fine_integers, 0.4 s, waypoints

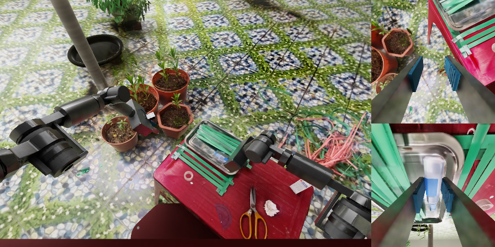R 403 -202 44, 17 20 -96, -76 65 0, 25. L 543 145 120, 19 -42 -89, -91 -41 0, 35. Base. Camera 60 -1 815, 59 0 -81, 0 -100 0
40295,-20211,4377,-12190,26282,1658,2496,54263,14533,11972,23724,-15245,5805,3518,0,0,0

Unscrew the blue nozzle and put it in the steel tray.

40553,-20320,7667,-12148,26259,1607,1794,54265,14537,11972,23730,-15241,5806,3541,-13,6,3
